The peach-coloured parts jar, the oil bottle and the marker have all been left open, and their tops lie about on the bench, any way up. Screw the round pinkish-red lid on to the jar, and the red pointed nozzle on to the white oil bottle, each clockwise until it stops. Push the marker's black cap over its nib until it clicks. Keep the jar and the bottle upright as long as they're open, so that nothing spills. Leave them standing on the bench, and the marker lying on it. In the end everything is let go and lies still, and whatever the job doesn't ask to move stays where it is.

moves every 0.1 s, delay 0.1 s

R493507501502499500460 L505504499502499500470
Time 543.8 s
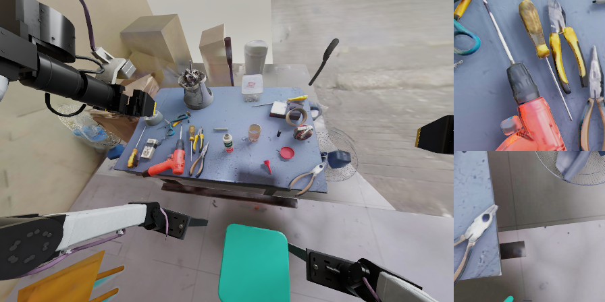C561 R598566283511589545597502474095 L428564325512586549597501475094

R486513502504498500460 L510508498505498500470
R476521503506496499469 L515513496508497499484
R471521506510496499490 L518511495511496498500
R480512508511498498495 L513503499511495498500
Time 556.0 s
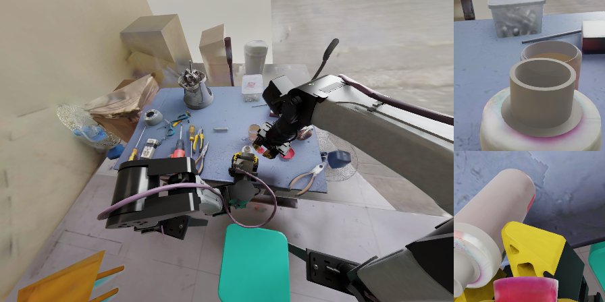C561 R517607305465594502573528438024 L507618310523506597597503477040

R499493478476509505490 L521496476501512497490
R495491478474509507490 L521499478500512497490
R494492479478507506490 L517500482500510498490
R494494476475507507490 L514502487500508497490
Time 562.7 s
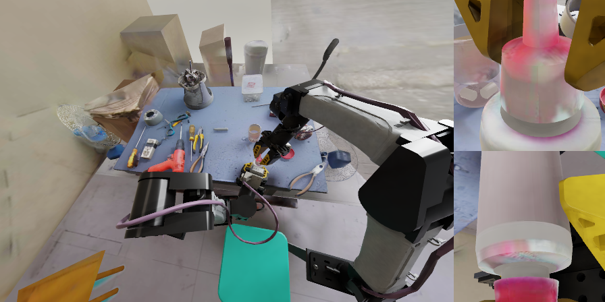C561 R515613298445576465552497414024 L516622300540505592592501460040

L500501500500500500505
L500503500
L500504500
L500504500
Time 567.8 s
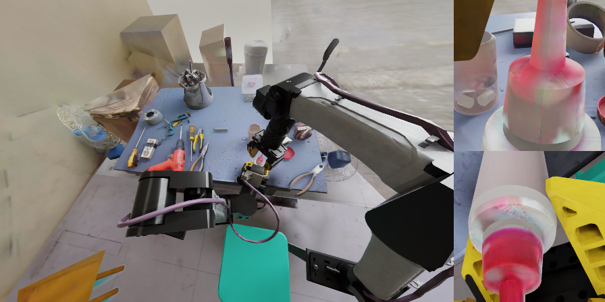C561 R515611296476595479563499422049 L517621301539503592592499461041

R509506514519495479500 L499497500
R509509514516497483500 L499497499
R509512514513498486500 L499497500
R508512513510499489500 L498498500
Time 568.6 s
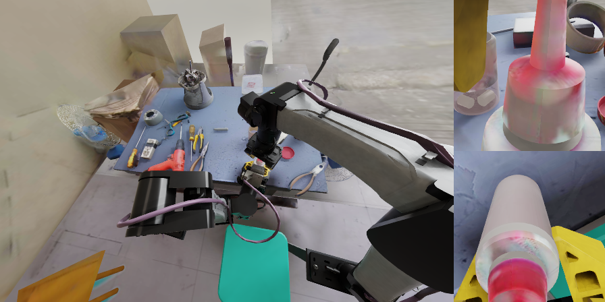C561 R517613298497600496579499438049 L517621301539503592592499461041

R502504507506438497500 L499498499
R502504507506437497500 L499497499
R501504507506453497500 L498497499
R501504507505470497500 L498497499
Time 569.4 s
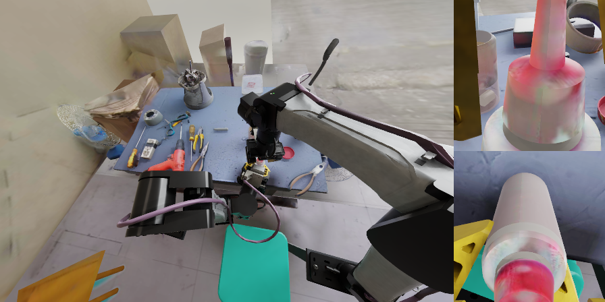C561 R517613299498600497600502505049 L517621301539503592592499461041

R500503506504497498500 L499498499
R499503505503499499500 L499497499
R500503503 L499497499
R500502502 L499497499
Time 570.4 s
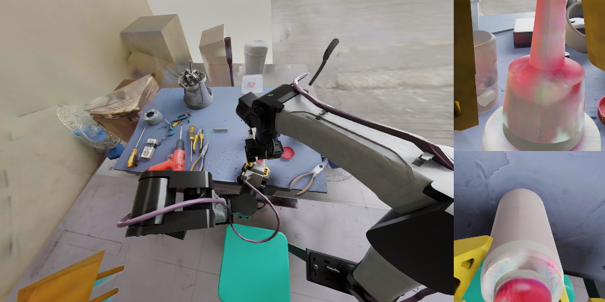C561 R517614301500600501600500509049 L517621301539503592592499461041

R498499500499501500467 L499498499
R498499500499502500482 L499497499
R499499500499502499492 L498497499
R499502500499503500492 L498497499
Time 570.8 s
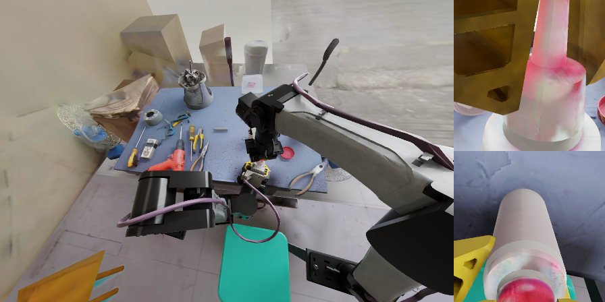C561 R517613301500600501600500509024 L517621301539504592592499461041

R499506500499503500492 L498497499
R499507500499503500490 L498498499
R499507500499518500490 L498497499
R499507500499534500490 L498497499
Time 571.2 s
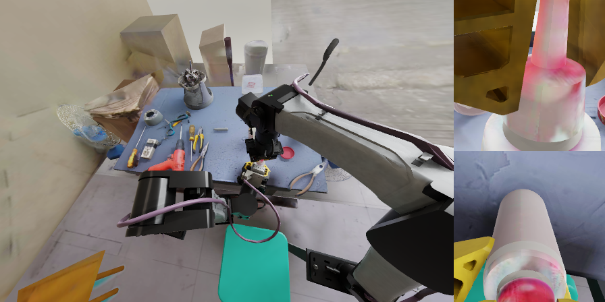C561 R517614301500600502600500506024 L517621301539504592592499461041

R499507499498547500490 L498498499
R499507499498553501490 L499498499
R499507498498556501490 L499498499
R499507499498558501490 L499498499
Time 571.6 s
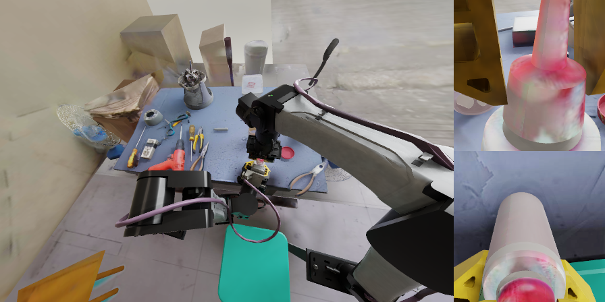C561 R518614301501600501594499466024 L517621301540504592592499460041

R499506499498543501490 L499498499
R499507499498528501490 L499498499
R499506500498515500520 L499498499
R499506500499508500520 L499498500
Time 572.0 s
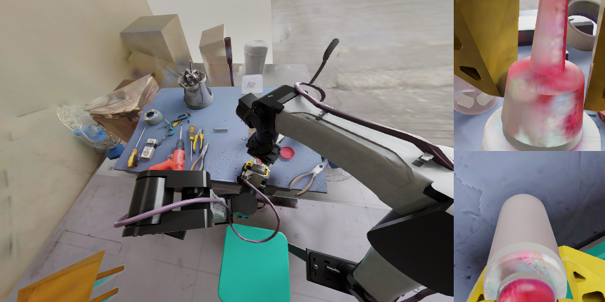C561 R518614300501600501574500433026 L517621301540504592592500460041

R499502501499503500515 L499498500
R499498500
R499497500499483500500
R499497500499466499500
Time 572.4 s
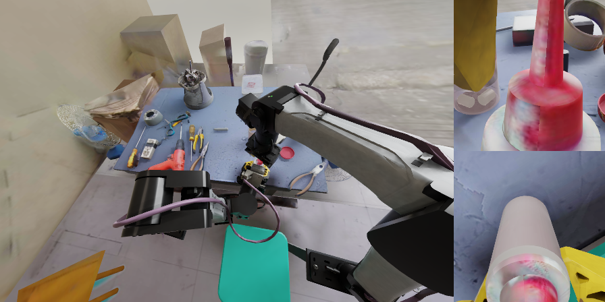C561 R518614301501600501571500430043 L517621301540505592592500460041

R499498500499451499500 L500498501
R499498500499443499500
R499499500499439499500
R499499500499437499500
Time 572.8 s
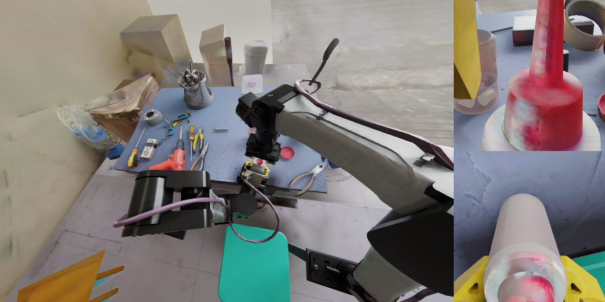C561 R517613301500600502591500458043 L517621301540504592592500460041

R499499500499453499500
R498500500499470499500
R498500500499484500500
R498500501499491500500
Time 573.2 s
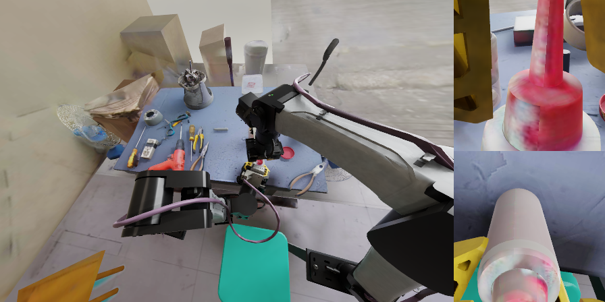C561 R517613301500600502600499506043 L517621301539504592592500460041

R498500501499494500500
R498500501499496500500
hold
hold
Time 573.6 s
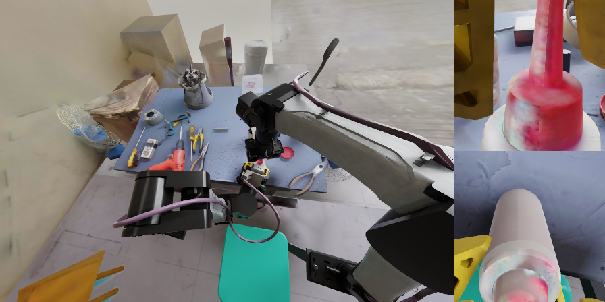C561 R517613301500600502599499512043 L517621301539504592592500461041

hold
hold
hold
hold
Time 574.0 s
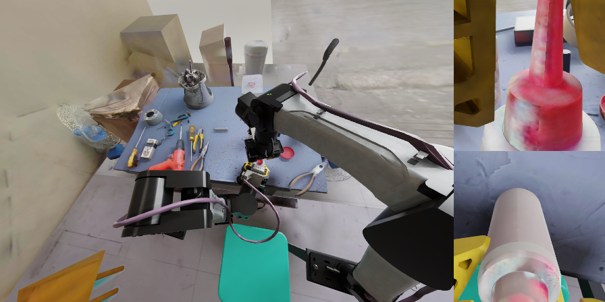C561 R517613301501600501599499513043 L517621301539504592592501461041

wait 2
R499502499
R498504499
R498504499500501500473
R499504500500501500473
R500504500500502500484
R501504500500502500493
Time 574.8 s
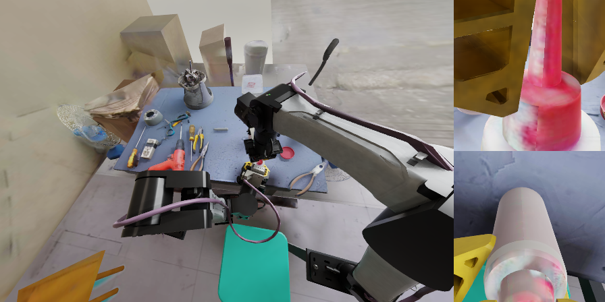C561 R516613301501600501599499513024 L517621301539504592592501461041

R501505500500503500493
R501506500500504500493
R501506500500521500490
R501505499499536500490
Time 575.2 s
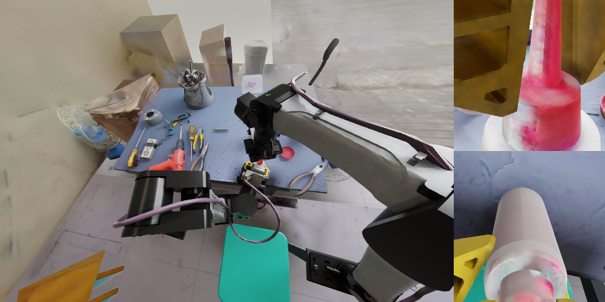C561 R516613301501600501599499512024 L517621301539505592592501461041

R502505498499549500490
R502505498499555500490
R502505498499559501490
R501505499499561501490
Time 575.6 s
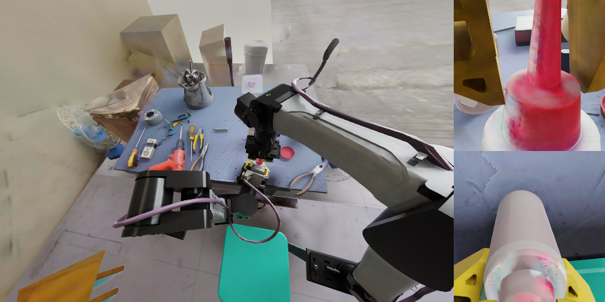C561 R517613301501600501595499469024 L517621301539505592592501461041

R501505499499546501490
R501505499499531500490
R500505499499521501521
R500505499499516501521
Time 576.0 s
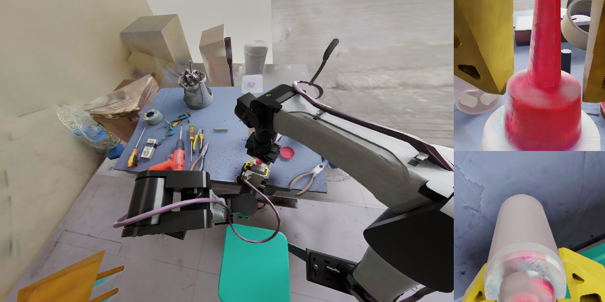C561 R517613301502600501579499438026 L517621301539504592592501461041

R500504499499510501515
R501501499499505500500
R502500499500484499500
R502500499500465499500
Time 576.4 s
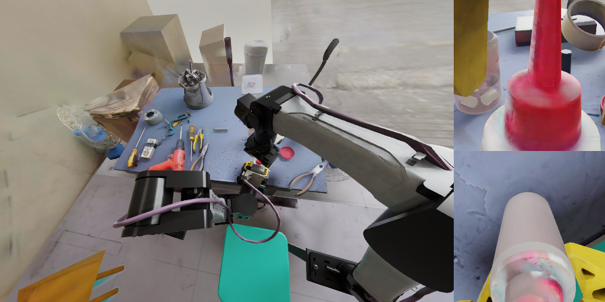C561 R517614301500600500572500430043 L517621301539504592592501461041

R502500499500449499500
R502500499500441498500
R502500499500437498500
R502500499500435498500
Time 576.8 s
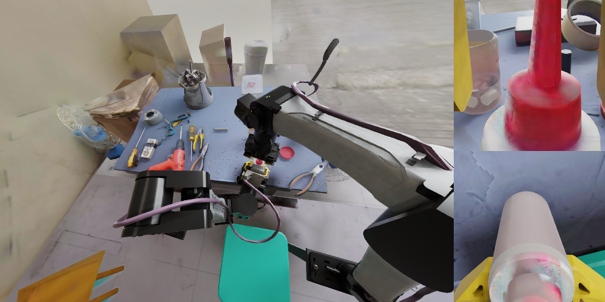C561 R516614301500600501593500463043 L517621301539504592592501461041

R502500499500451499500
R502499499500468499500
R502499499500481499500
R502499499500488499500
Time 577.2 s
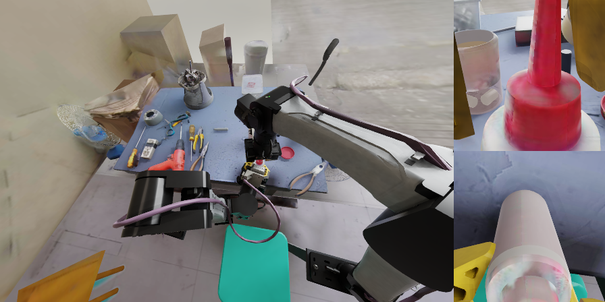C561 R516614301500600501600500504043 L517621301539504592592501461041

R502499499500492499500
R502499499500494499500
R502499499500496499500
R502499499
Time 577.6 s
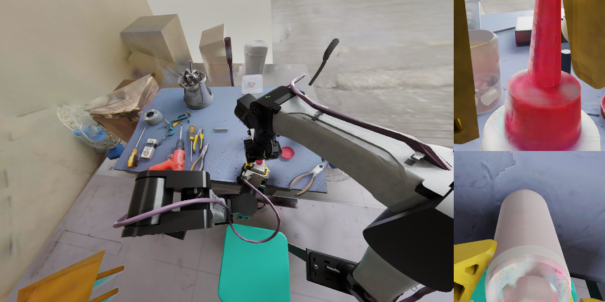C561 R516614301500600501599500510043 L517621301539504592592501461040

hold
hold
hold
hold
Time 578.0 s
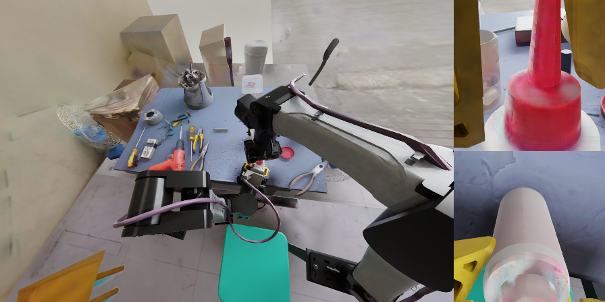C561 R516614300500600501599500512043 L517621301539504592592501461040

R501499501500501500473
R500500501500501500473
R500499501500501500484
R500499501500502500492
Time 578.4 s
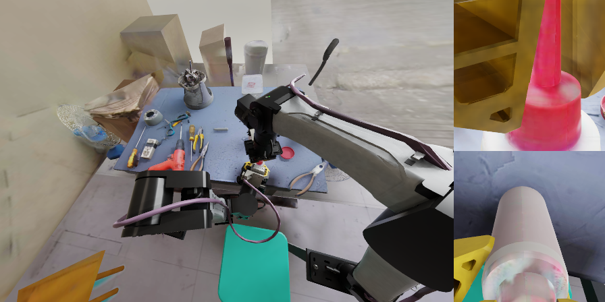C561 R516614300500600500599500512024 L517621301539504592592501461040

R500501501500503500492
R500502501500504500492
R500501501500520500490
R499501501500536501490
R498501502501551502490
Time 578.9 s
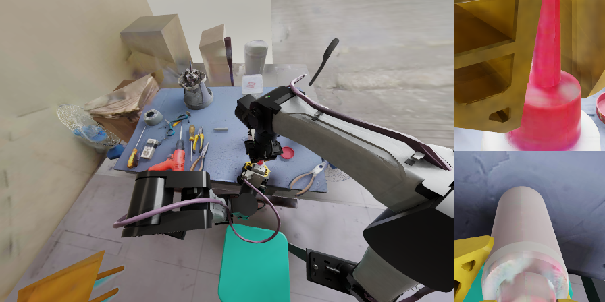C561 R517614300502600500600498507024 L518621301541504591591500459040

R496501503501561502490 L496500501
R496501503501565503490 L496500501
R496501503501570503490 L496500502
R495501504502557503490 L494500503501497501490
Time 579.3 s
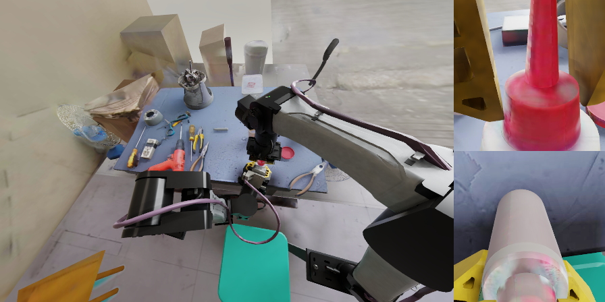C561 R518614299504600499594496465024 L519621300543505590590499457040

R494501504502542504490 L494500504501496501490
R494501504502526504520 L495500504501497501490
R494501503501517504521 L496500503
R495500502501510503515 L498500502
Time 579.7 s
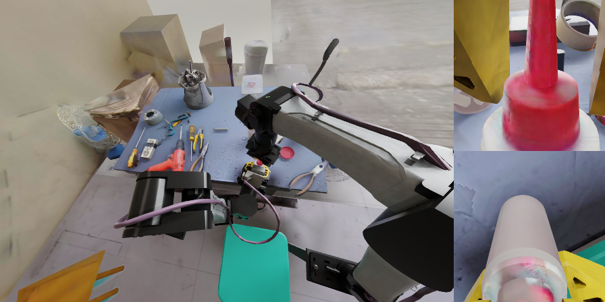C561 R518614300503600500577497436028 L517621300541504591591500459040

R496499501500505503500 L503500498
R497499500500484502500 L505500496499504499490
R498499500500465501500 L505500496499504499490
R499499500500450500500 L505500496499504499490
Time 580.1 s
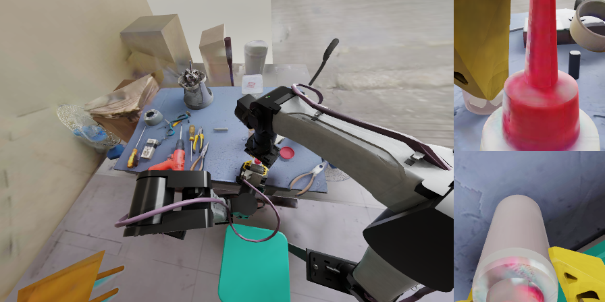C561 R517615300501600500575499434043 L516621302536504593593501463040

R500499500500441500500 L505500497499504499490
R500499500500437500500 L504500497499503499490
R499499500500435500500 L504500497499503499490
R499499500500451500500 L503500498
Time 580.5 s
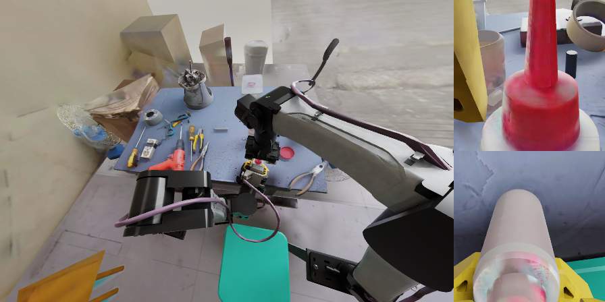C561 R517615300501600500595499470043 L516621302537504593593501462040

R499499500500468500500
R499499500500482500500
R499499500500489501500
R499499500500492501500
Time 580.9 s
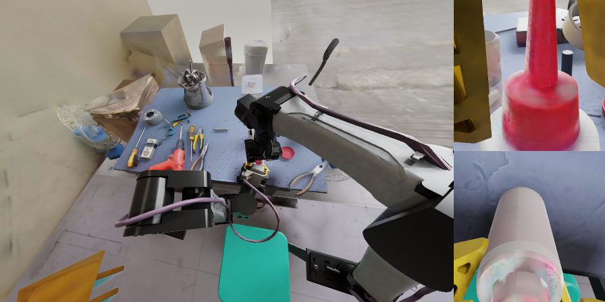C561 R517615301501600501600499505043 L516621301539504592592500461040

R499499500500494501500
R499499500500495500500
hold
hold
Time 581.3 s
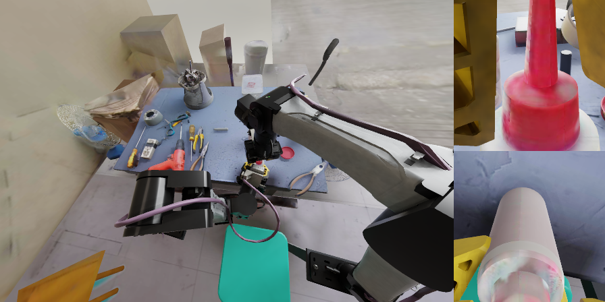C561 R517615301501600501599499512043 L517621301539504592592500461040

hold
hold
R500489501
R500479500501501501500
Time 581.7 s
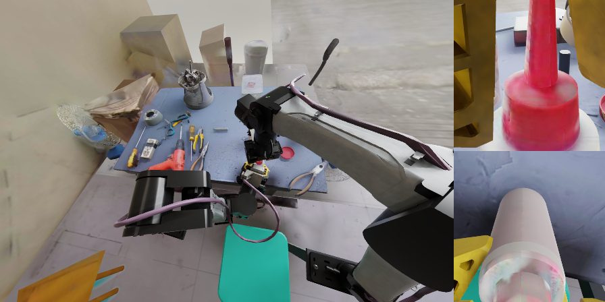C561 R517615301501600501599499513043 L517621301539504592592500461040

R500467500503501502500
R501462498504501503500
R502457497506501504500
R502453497509501506500
